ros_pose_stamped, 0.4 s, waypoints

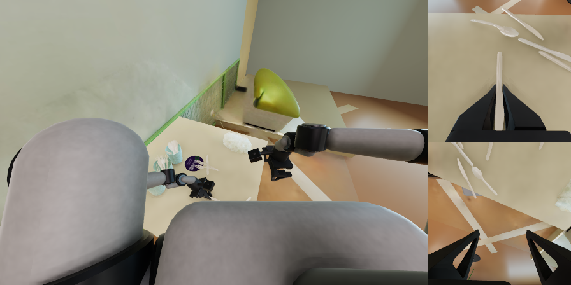R 343 -175 229, -2 1 -100, 100 1 -2, 90. L 313 79 13, -28 -65 -71, -92 38 1, 12. Base. Camera 62 61 682, 69 -1 -72, 0 -100 1
right_pose: {position: {x: 0.3431, y: -0.1746, z: 0.2294}, orientation: {x: -0.703, y: -0.711, z: 0.004, w: 0.010}}
right_gripper: {position: 0.0895}
left_pose: {position: {x: 0.3128, y: 0.0788, z: 0.0128}, orientation: {x: 0.514, y: -0.768, z: 0.208, w: 0.319}}
left_gripper: {position: 0.0120}
base: {forward: 0.0000, left: 0.0000, turn_left: 0.000}

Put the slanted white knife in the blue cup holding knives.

left_pose: {position: {x: 0.3102, y: 0.0773, z: 0.0140}, orientation: {x: 0.523, y: -0.769, z: 0.198, w: 0.310}}
left_gripper: {position: 0.0096}
base: {forward: 0.0000, left: 0.0000, turn_left: 0.001}
